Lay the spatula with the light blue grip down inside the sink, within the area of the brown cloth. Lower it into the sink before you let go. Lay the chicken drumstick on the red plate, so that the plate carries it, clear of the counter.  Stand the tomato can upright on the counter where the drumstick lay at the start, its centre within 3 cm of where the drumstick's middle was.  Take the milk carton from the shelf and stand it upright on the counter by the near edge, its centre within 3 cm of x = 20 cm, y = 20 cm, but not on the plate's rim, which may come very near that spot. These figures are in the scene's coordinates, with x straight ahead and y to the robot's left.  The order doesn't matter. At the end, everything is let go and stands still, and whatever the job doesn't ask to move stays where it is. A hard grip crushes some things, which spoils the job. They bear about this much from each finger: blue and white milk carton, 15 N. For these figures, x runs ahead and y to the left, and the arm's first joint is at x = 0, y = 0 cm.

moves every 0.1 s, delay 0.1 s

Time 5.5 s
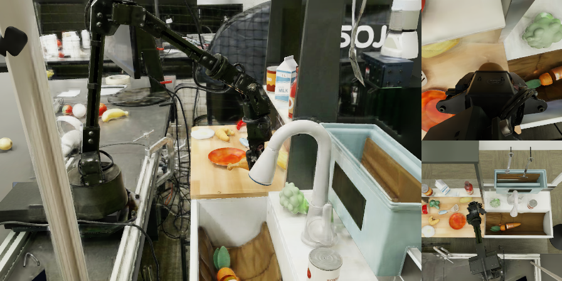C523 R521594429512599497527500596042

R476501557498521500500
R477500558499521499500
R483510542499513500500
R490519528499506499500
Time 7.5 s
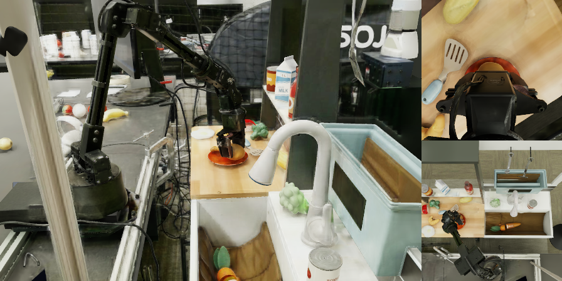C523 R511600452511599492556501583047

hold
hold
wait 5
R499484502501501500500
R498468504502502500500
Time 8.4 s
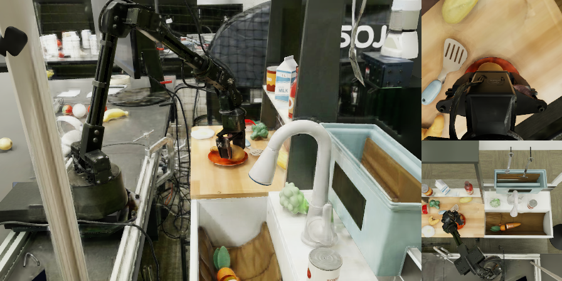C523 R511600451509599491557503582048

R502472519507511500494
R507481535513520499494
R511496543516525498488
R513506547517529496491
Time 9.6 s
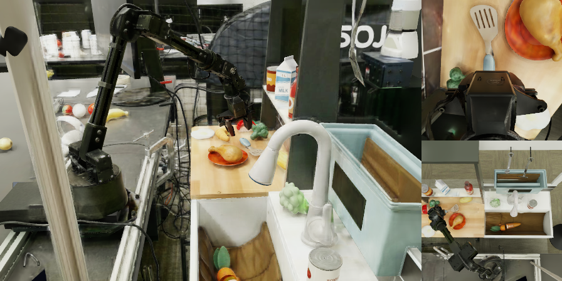C523 R517596476519597517592476530036

R501498502
R501498502
R501498502
hold
hold
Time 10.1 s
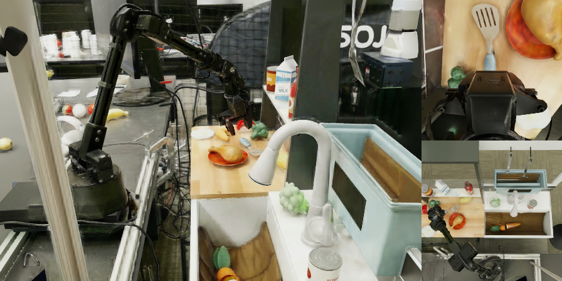C523 R517595476520596518592476530036

R502501497497500505500
R505502494493500509500
R507506493490501513500
R509509493489502514500
R508515495491501511500
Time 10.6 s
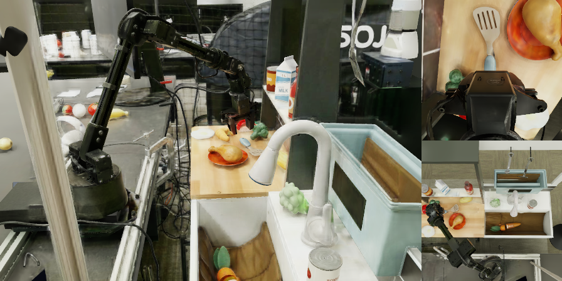C523 R519596476509599508594489532036

R506519496494501509500
R501521496496501506500
R500519496499501503500
R499511497500500501492
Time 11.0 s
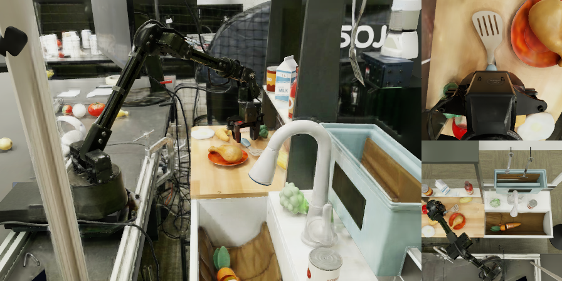C523 R520603475500600500595500532036

R500505496500500501492
R499502497499500501484
R499503497499501502484
R499503496499500502485
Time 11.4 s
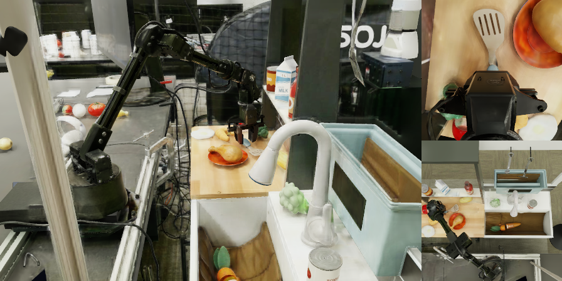C523 R521603475500600501595499532021

R499503496500500501487
R499503497500501501492
R499502497499501502492
R499497498500500501492
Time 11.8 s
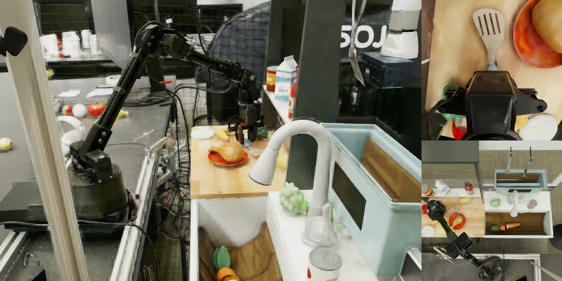C523 R521603475500600501595499532021

R500490500
R501484501
R501479501
R502475502
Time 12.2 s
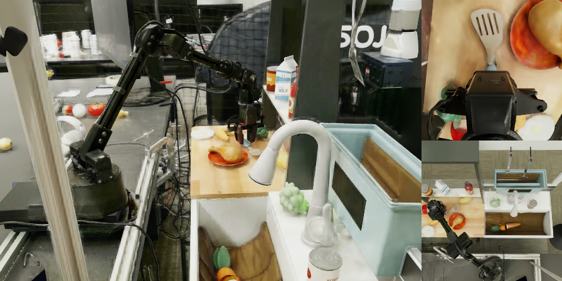C523 R520602474498600499595503532017

R503473504502500498490
R503476504502500497491
R502481504502500498494
R500500500500500500500
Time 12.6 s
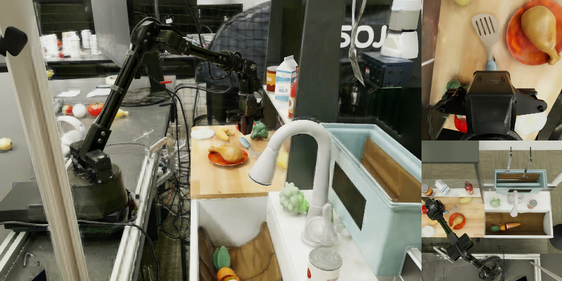C523 R520596474497600499595503532000

R500500500
R500496501
R501494502
R501495502
R502495502501500499534
R501496502501500499534
R501496501501500499525
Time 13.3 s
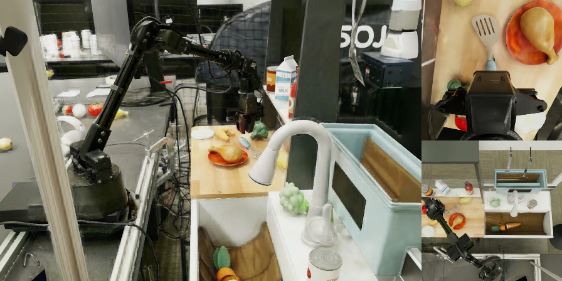C523 R520596474497600499595503532028

R501497501501500499507
R501498501
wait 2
R500512499500498500500
R498525498501496499500
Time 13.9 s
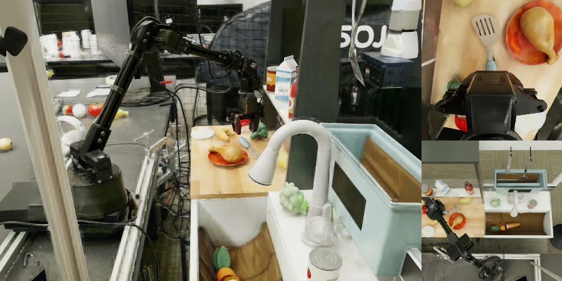C523 R520596474498600500595502532033

R499525497501497499500
R498521496500498500500
R499514497500498500492
R499507498499499501492
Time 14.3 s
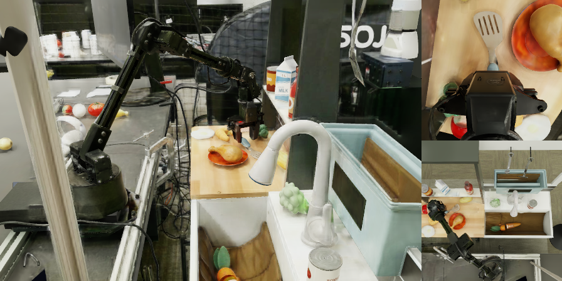C523 R521602474501600502593499536032

R499505498499500501484
R499504499499500501484
R499503499500500501486
R500503499500500500489
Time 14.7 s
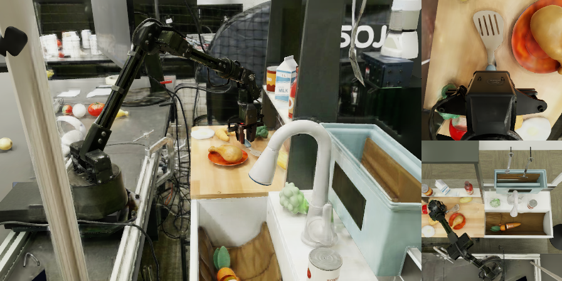C523 R520602474500600502593499536014

R500502499499500500492
R499502500
R499502499
hold
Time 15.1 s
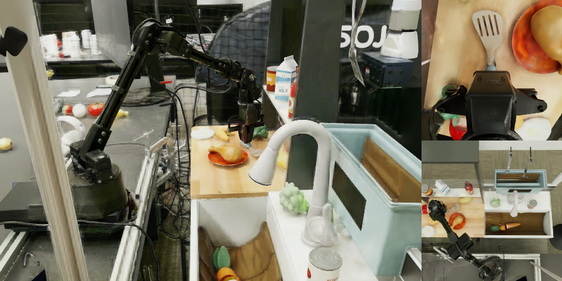C523 R521602474500600502593499536000

hold
R500495501
R501488502501500500500
R501482503
R502478501
R503476502
R504473503502500498500
